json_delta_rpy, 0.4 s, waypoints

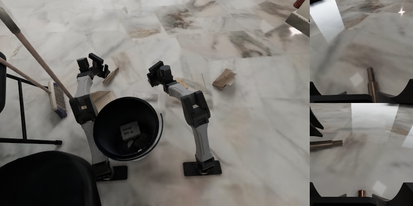R 564 -8 69, 71 58 -40, 64 -77 2, 51. L 658 311 69, 76 -47 -44, -58 -80 -14, 59. Camera -95 -13 951, 47 0 -88, -5 -100 -2

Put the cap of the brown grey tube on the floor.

{"right": {"position": {"x": -0.1, "y": 0.8, "z": 18.5}, "rotation": {"roll": 0.6, "pitch": -1.9, "yaw": -0.1}, "grip": 0.67}, "left": {"position": {"x": 10.1, "y": 1.8, "z": 19.6}, "rotation": {"roll": -1.0, "pitch": -3.6, "yaw": 0.3}}}
